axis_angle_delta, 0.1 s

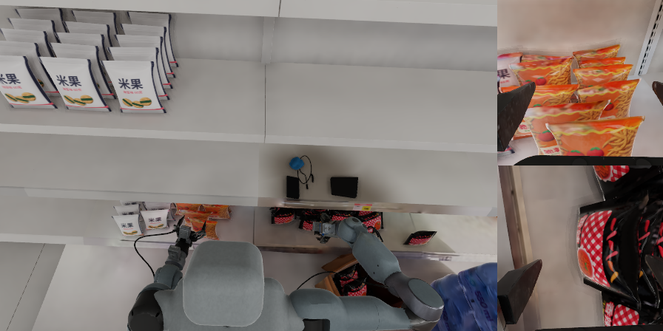R 441 -389 261, 37 22 -90, 93 -4 37, 96. L 413 199 385, 95 -17 -27, -18 -98 1, 101. Camera -82 -36 1602, 55 0 -84, 4 -100 2

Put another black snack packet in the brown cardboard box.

right position: 0.3 0.2 -0.5; rotation: 0.01 0.36 -0.93 0.1; gripper: 9.7
